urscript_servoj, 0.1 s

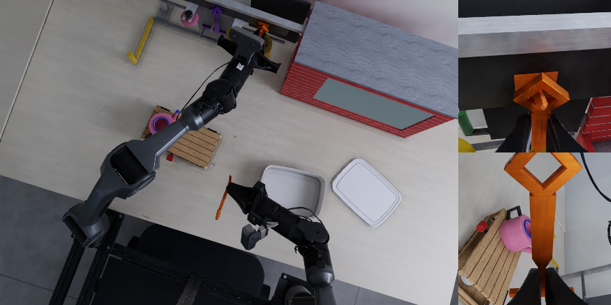R joints 22 77 -33 -81 -53 -11, 215 -29 234, 22 93 -29, 49 15 86, 4. L joints -31 131 -114 59 23 -67, 600 38 226, 91 -13 -39, -13 -99 2, 12. Camera 180 -35 1232, 12 4 -99, 34 -94 0
servoj([0.3845, 1.3387, -0.5737, -1.4071, -0.9282, -0.1883]) # right
rq_move(244) # right
servoj([-0.5339, 2.2842, -1.9836, 1.0300, 0.4038, -1.1761]) # left
rq_move(226) # left

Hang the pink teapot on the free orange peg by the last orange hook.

rq_move(255) # right
servoj([-0.5283, 2.3083, -2.0086, 1.0223, 0.4028, -1.1669]) # left
rq_move(255) # left
